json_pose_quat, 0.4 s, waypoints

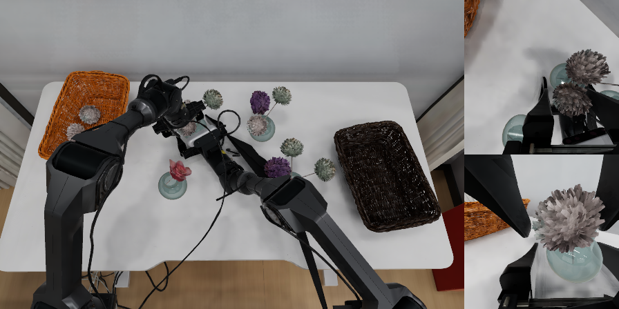R 505 125 34, 80 57 -15, 58 -81 0, 99. L 478 138 92, 25 -9 -97, 46 -87 19, 69. Camera 3 5 907, 43 0 -90, 2 -100 1
{"right": {"position": [0.505, 0.125, 0.034], "rotation": [0.199, -0.721, -0.232, -0.622], "gripper": 0.099}, "left": {"position": [0.478, 0.138, 0.092], "rotation": [0.073, 0.960, 0.248, 0.110], "gripper": 0.069}}

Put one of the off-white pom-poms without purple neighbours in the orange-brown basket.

{"right": {"gripper": 0.069}, "left": {"gripper": 0.029}}
